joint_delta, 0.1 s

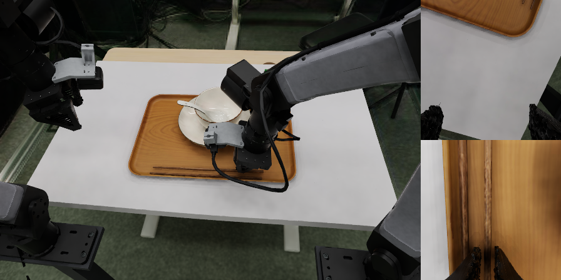R joints 46 97 54 -37 -11 -45, 194 -64 23, -1 25 -97, 100 3 0, 13. L joints -3 72 64 -77 11 66, 205 268 158, 7 -19 -98, -94 -34 0, 70. Camera -167 -67 560, 62 12 -78, 11 -99 -6

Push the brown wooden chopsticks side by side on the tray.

R500489515473500500499 L500500500500500500499
